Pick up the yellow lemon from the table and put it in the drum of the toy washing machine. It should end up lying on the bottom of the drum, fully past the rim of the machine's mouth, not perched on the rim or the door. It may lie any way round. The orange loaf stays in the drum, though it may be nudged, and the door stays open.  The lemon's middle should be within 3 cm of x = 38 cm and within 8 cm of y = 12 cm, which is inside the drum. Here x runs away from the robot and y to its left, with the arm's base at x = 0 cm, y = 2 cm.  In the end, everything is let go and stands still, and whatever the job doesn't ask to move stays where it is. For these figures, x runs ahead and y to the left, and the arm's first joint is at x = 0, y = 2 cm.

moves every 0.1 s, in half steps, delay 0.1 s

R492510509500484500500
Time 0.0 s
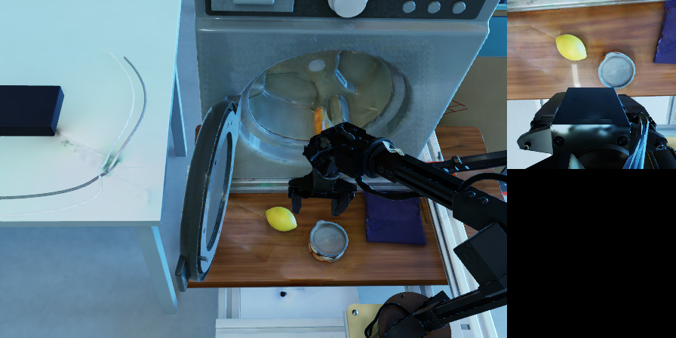C556 R530667348495600496400496502051

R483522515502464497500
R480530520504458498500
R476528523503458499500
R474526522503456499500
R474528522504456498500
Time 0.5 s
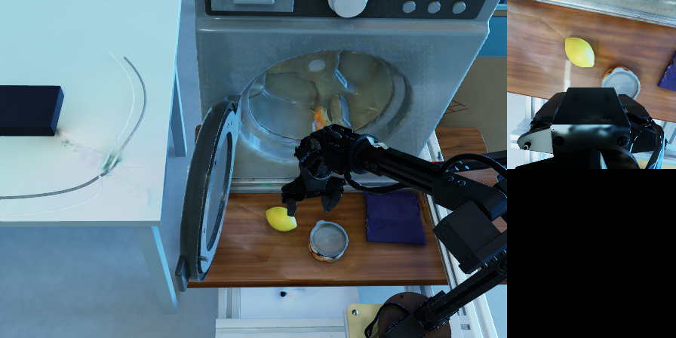C556 R527673351496600495403495476051

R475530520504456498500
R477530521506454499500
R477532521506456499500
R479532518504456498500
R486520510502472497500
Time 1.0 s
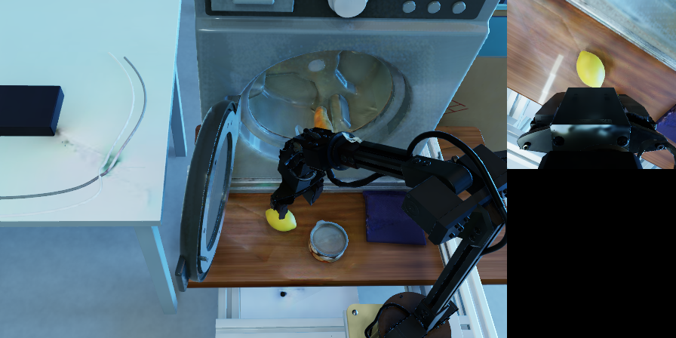C556 R523680356497600497418496443051

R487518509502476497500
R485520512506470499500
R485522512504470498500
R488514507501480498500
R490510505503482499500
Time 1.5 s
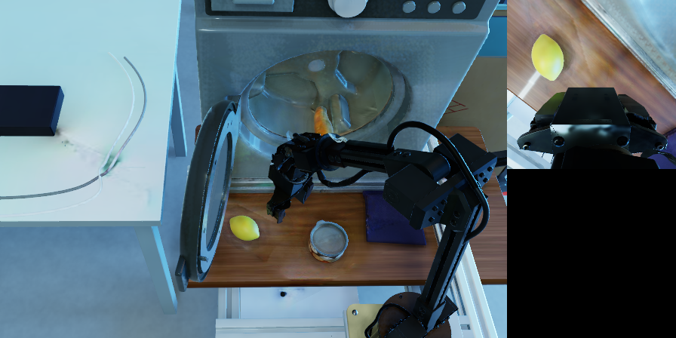C556 R521685358498600498430497429051

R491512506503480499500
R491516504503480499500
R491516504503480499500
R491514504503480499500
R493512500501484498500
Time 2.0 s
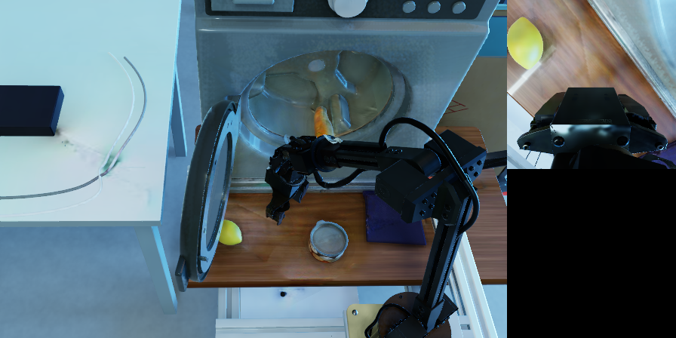C556 R520688359497600500439498420051

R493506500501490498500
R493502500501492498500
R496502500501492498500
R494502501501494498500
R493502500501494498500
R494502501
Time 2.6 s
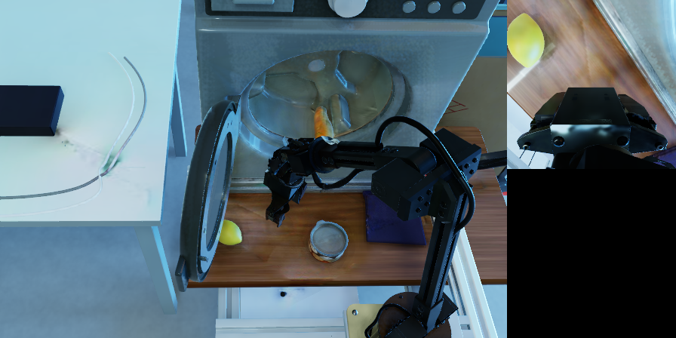C556 R520689359498600499443498418051

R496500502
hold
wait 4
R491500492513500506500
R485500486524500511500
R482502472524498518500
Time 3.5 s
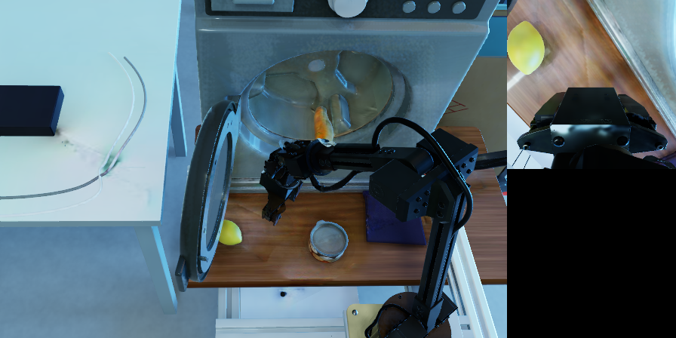C556 R518690359495600507444503417051

R479500470526498526500
R479502470523500527500
R479504470521500527500
R479506473519500529500
R481506474519500529500
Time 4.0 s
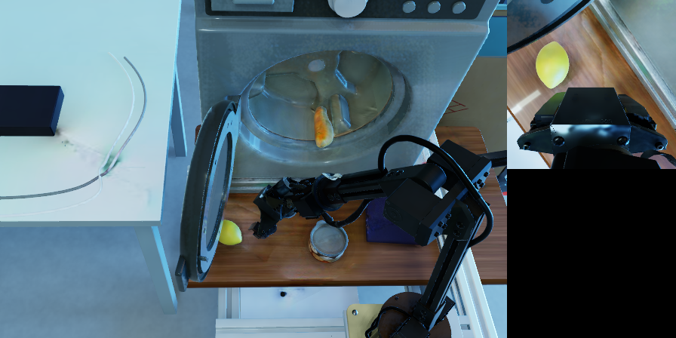C556 R511690355472591530445511417051

R479508473517500530500
R478510474516500531500
R493512481506498516500
R497516482502500511500
R491510487507500519500
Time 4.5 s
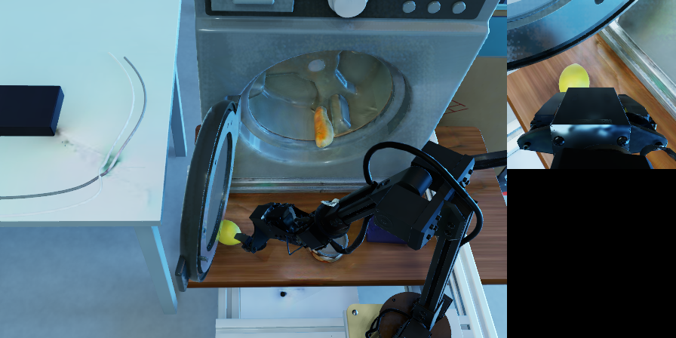C556 R505690351450575544443510418051

R492512483504500517500
R499512487501502510500
R498510489501500510500
R496512491501500513500
R498512489504500512500
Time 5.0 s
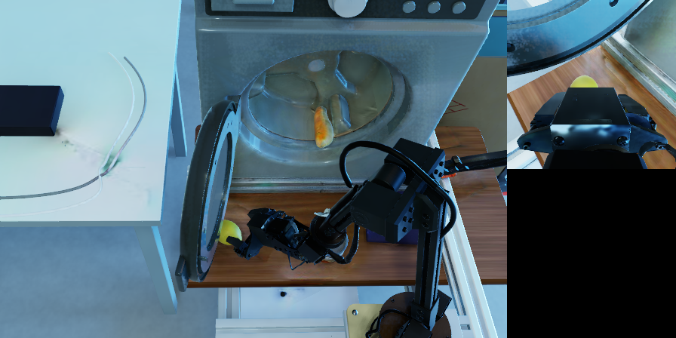C556 R501691350439564548443507418051

R498512489502500508500
R504510490
R506506494
R507504497
R507504497
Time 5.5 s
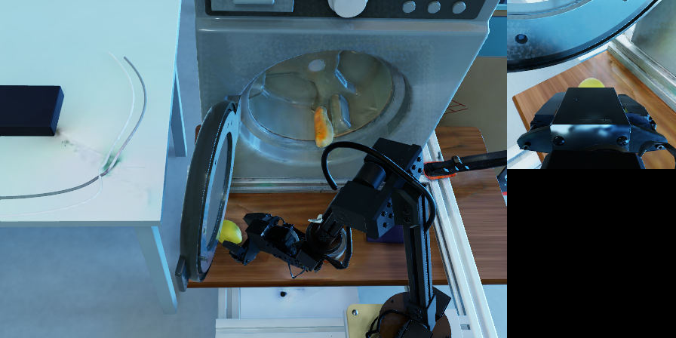C556 R499692349435559548444506417051

R507504497
R508504498
R508504498
R504502500
hold
hold
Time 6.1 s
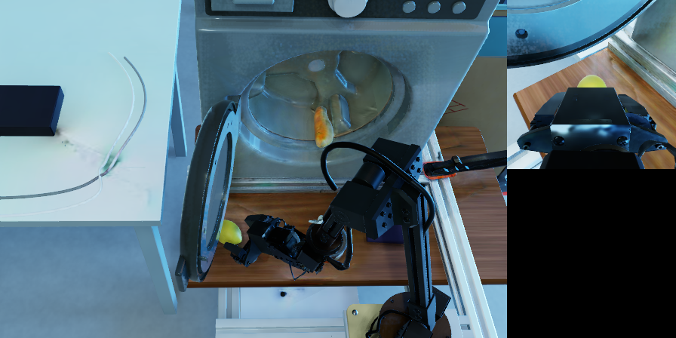C556 R500692348435559548444505417051

R490506508
R480512516
R483510513
R481508514
R483510513
R481510514
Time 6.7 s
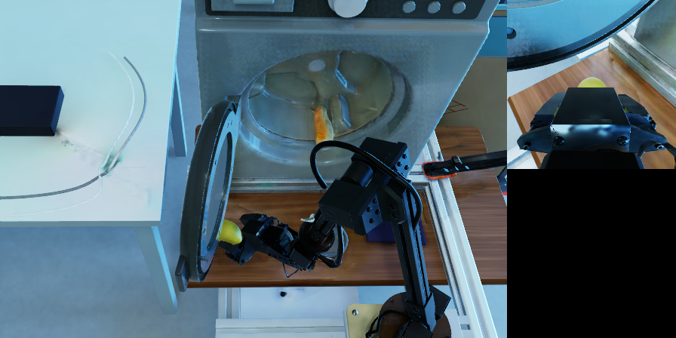C556 R498695350436560548444505418051

R488506511
R489504510
R486506510
R485508512
R487506509
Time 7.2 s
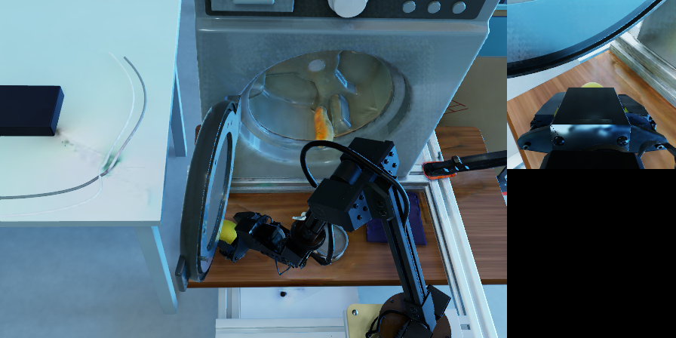C556 R495697352435559548444505418051

R490504508
R491502506500500500460
R494500506500500500460
R496500502500500500462
R495500504502500501463
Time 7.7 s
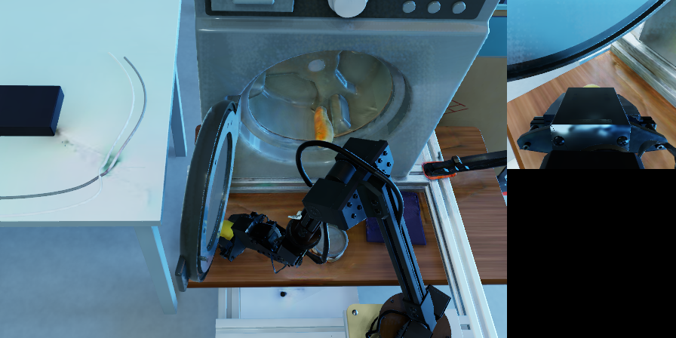C556 R494698353435559548444505418037

R497500505500500500463
R497500505500502500463
hold
hold
hold
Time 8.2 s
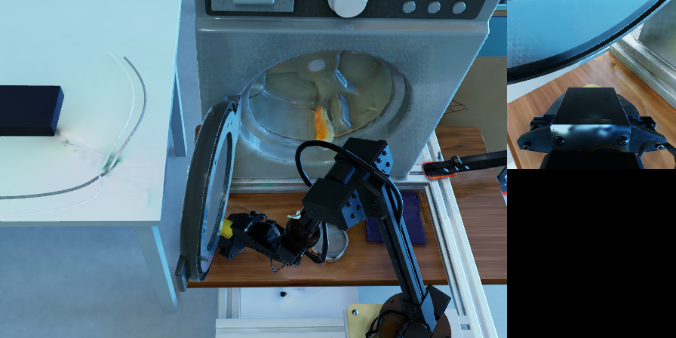C556 R494698353436559548443505418037

hold
R522484502494508501490
R546468506491518504490
R565448510485528505490
R571436519484534506490
R568426527487536506490
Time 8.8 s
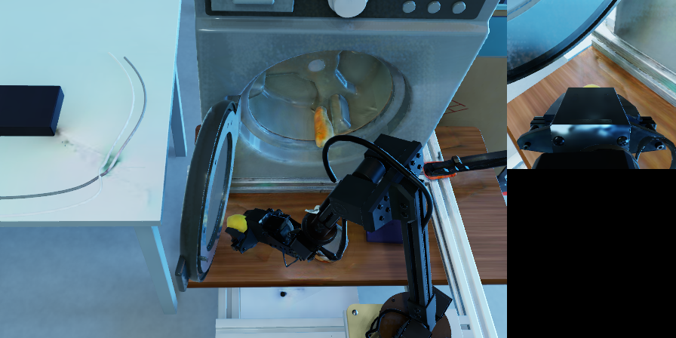C556 R502692354442564551432497427037

R564424534487538506490
R556422543487538509490
R552424549489538510490
R541424562490538508490
R534426569493536507490
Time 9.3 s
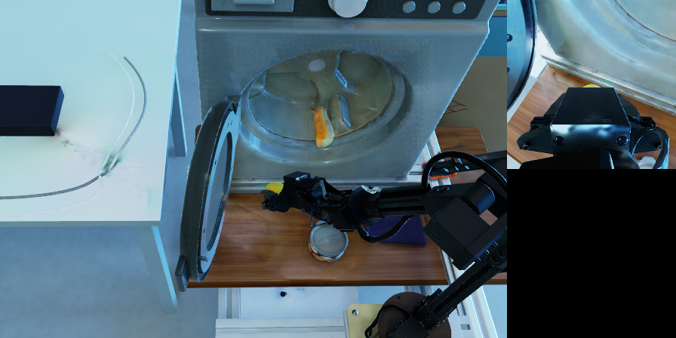C556 R516677363458571556412484454037

R527438574494534510490
R521450571494532510490
R516466557495524508490
R512482560494522506490
R511492569490524508490
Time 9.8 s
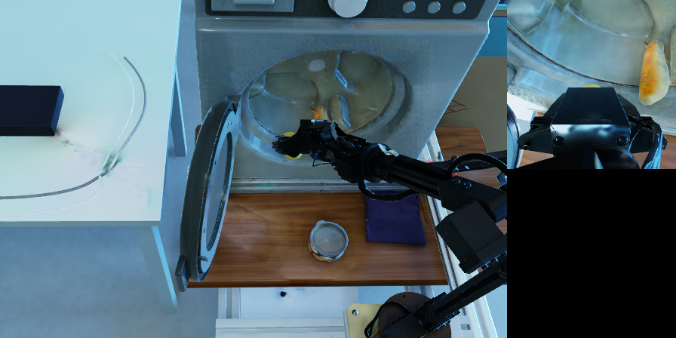C556 R521665379468573560405474480037

R508496562493520507490
R506506554493520507490
R503512547493518507490
R505512541495514504490
R505510529497510505490
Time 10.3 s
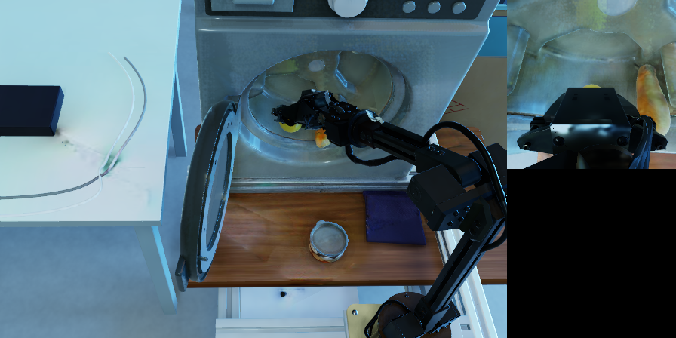C556 R521665392473575560406466499037

R502508523498506503490
R502508520498508503490
R503508518499508502490
R502508515499506502490
R504504512
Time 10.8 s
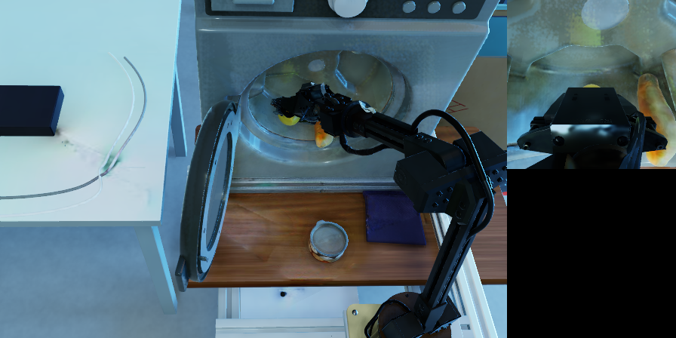C556 R521667397474576560407463506037

R504504512499504502490
R503504514
R503506514
R502502508
R502500504
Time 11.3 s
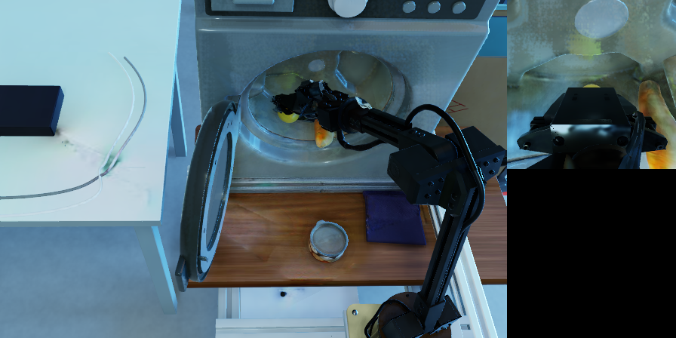C556 R521669400475576559407463508037

hold
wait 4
R502498501500502500514
R502498501500502500514
R500498500502500501513
hold
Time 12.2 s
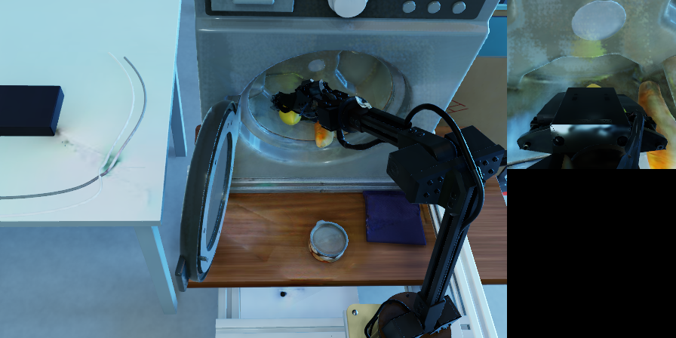C556 R521669400475576560408462509048

hold
hold
hold
R505482484
R509464468
R511446450
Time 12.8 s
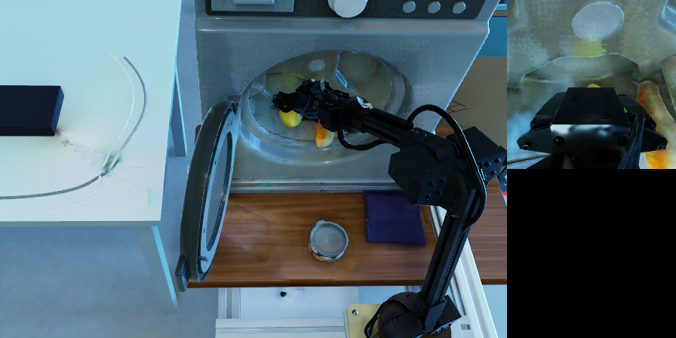C556 R522668400475576560408462509050

R511438438
R507434433
R505434429
R500436429
R500438429
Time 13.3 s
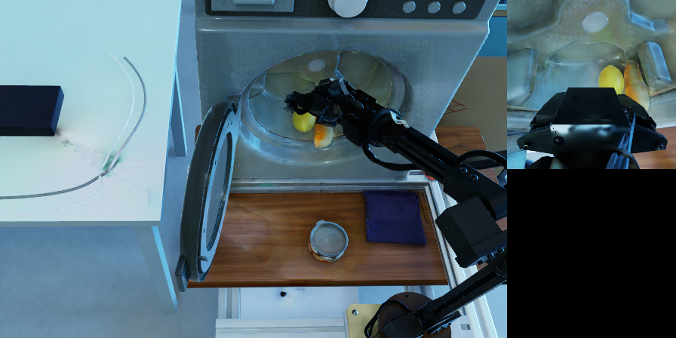C556 R526654386476576560408462511050

R499462457
R496486483
R497502493
R497504493
R499506494
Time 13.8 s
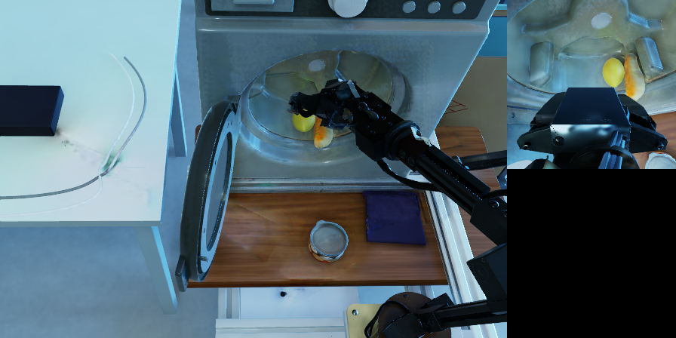C556 R526645378475575561408461510050

R498504496
hold
hold
hold
hold
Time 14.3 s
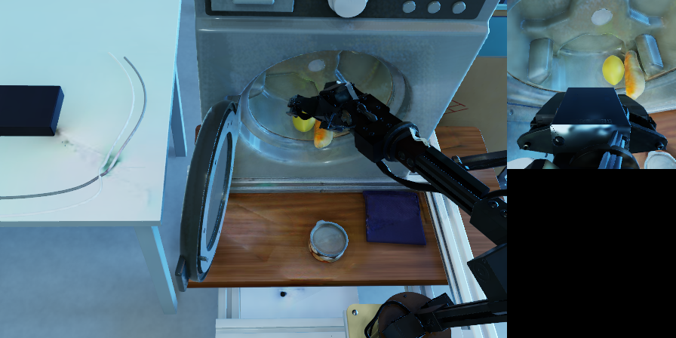C556 R526646377475576560408462510050

hold
hold
hold
hold
hold
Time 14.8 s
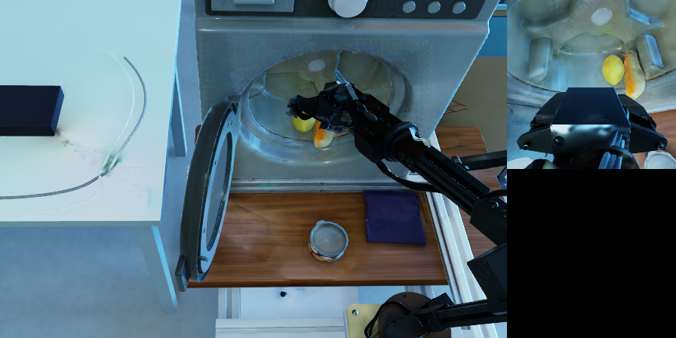C556 R526646377475576560408462510050

hold
hold
hold
hold
hold
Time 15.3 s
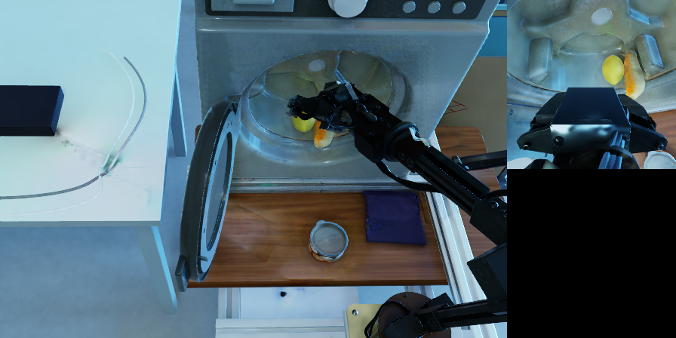C556 R526646377475576560408462510050

done
